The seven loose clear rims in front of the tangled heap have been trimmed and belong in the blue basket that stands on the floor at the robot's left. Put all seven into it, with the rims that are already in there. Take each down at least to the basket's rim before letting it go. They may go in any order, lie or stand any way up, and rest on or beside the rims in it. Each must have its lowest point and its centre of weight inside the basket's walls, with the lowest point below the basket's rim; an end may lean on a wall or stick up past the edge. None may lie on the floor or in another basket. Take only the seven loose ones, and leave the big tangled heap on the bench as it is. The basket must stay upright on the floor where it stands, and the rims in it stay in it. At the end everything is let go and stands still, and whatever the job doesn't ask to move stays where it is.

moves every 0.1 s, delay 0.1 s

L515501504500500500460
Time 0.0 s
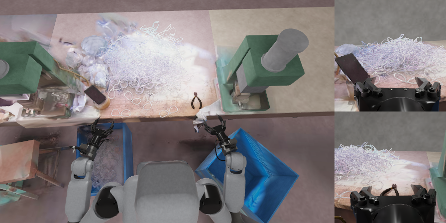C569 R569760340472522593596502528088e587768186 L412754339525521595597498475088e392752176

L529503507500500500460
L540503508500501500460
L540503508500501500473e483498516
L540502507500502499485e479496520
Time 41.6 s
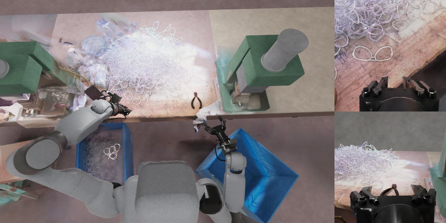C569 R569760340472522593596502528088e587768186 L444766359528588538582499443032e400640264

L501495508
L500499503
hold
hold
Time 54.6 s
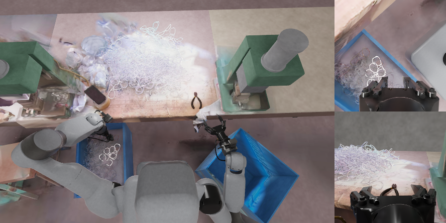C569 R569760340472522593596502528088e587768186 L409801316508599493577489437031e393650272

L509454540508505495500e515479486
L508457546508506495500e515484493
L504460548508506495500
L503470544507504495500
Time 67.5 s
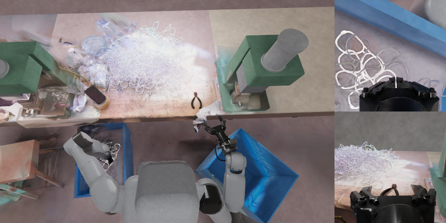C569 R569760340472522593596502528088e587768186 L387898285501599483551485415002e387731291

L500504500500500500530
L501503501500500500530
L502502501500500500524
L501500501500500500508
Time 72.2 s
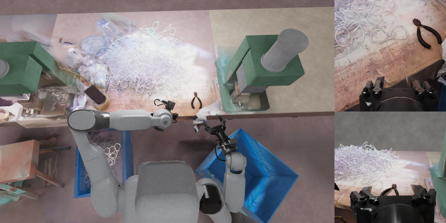C569 R569760340472522593596502528088e587768186 L513771357521585547591500459049e415676306

L516473540504494496500
L511479531503496497500
L507483525503497498500e505513506
L504491513e502514505
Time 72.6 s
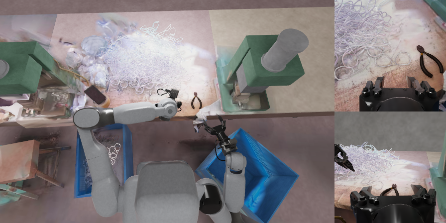C569 R569760340472522593596502528088e587768186 L518761371521582554594499465049e419680309

L503498503
hold
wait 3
L502512510
L505524518
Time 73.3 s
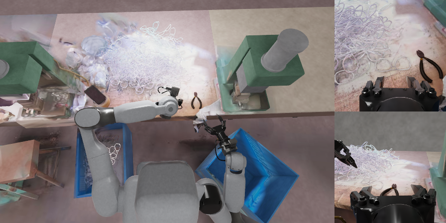C569 R569760340472522593596502528088e587768186 L519760374521581555594498466049e419684310

L503526515
L503526515e507526508
L505528519e509529508
L505526514
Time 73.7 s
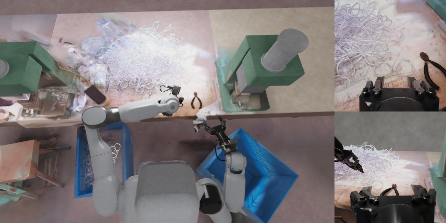C569 R569760340472522593596502528088e587768186 L521769381521581555594499466049e423691313

L504524516
L504527520
L503526515
L502523513
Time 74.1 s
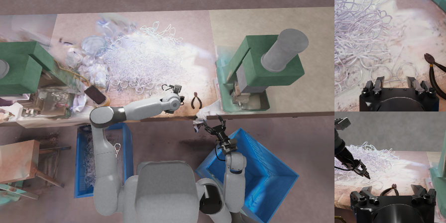C569 R569760340472522593596502528088e587768186 L524779387521581555594498466049e427698315

L504522514
L502521513
L501517510
L500511507
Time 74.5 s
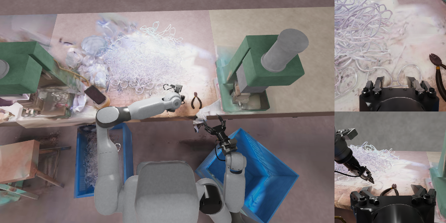C569 R569760340472522593596502528088e587768186 L525787392521581555594498466049e431703316

L500507504e503508501
L500504502500500500460
L501501500500500500460
L500500500500500500462
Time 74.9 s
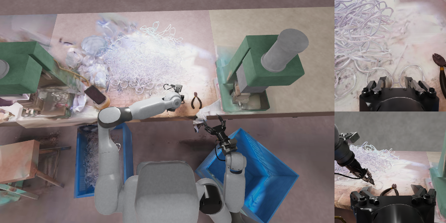C569 R569760340472522593596502528088e587768186 L525790394521581554594498466031e432705316

L500500500500500500476
L500500501500500500476
L500500501500500500476
L496493491
L492486481
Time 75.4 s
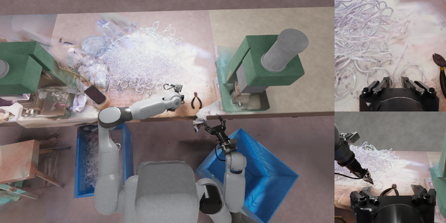C569 R569760340472522593596502528088e587768186 L525790393521581554594499466024e432705316

L490482474
L489483471
L490485472
L495490482e487500496
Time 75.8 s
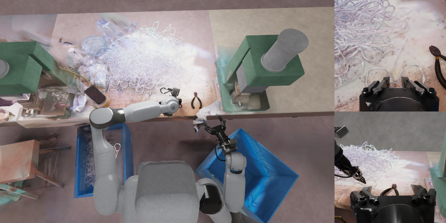C569 R569760340472522593596502528088e587768186 L520784383520581555594499466024e424701314

L493480479e484497495
L488470470
L494476480
L500491493
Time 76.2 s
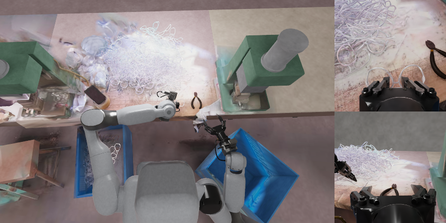C569 R569760340472522593596502528088e587768186 L516776374521581554594499466024e417699312

L500500499
hold
hold
L489498489499499501490
L480496477498499502490
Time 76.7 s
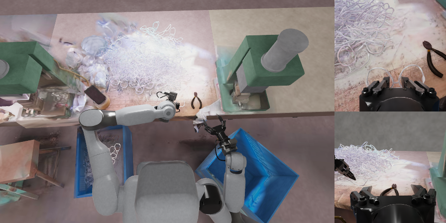C569 R569760340472522593596502528088e587768186 L515774373521581554594499466024e415698311

L477495473497500503490
L478496472497500503490
L477496474497500502490
L476498473497500502490
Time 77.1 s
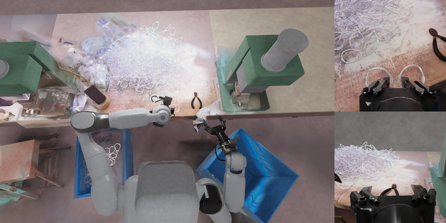C569 R569760340472522593596502528088e587768186 L506773362517585551594501467024e408695308

L474499474497500503490
L476500474497500503490
L474502475497500503490
L473505475497500502490
